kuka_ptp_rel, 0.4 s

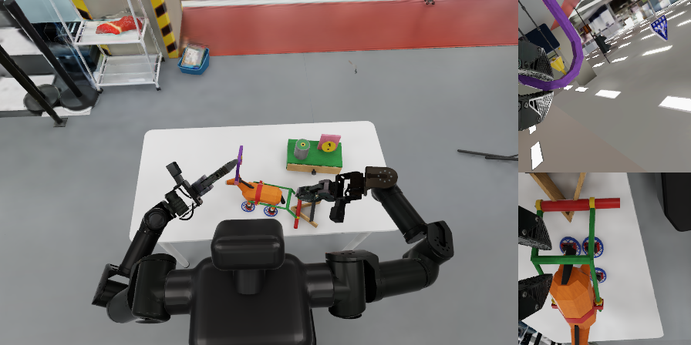R joints -27 -67 35 -95 35 -57 29, 393 -195 155, 16 69 -71, 17 69 71, 30. L joints -1 38 -10 -118 100 29 -24, 430 48 377, 45 -83 33, -59 0 81, 14. Camera -96 -15 1280, 47 -2 -88, -3 -100 0

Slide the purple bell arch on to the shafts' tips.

R: GRIP(30.7)
L: PTP_REL {A1 2.35, A2 -4.80, A3 -3.11, A4 7.65, A5 -7.51, A6 -1.83, A7 -12.04}
L: GRIP(0.0)
